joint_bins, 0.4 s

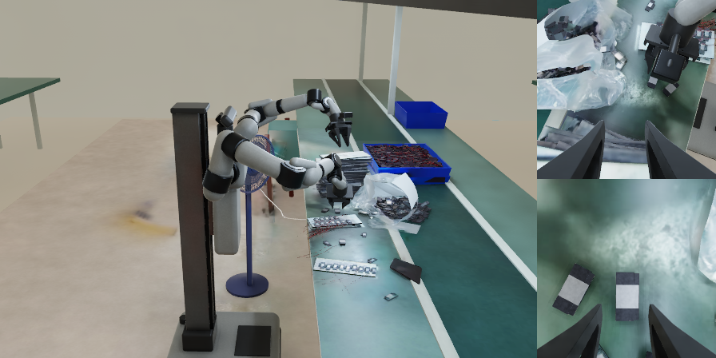R joints -72 28 -68 -102 39 49 -40, 468 79 32, 0 46 -89, 100 0 0, 37. L joints -49 81 -12 -117 46 45 -75, 497 226 250, 22 -61 -76, -94 -35 0, 33. Torso joints 440. Base. Camera 244 -1807 834, -3 94 -34, 100 3 0

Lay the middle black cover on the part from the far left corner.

130 127 127 129 126 127 129 104 128 129 128 128 128 127 128 97 128 128 128 128
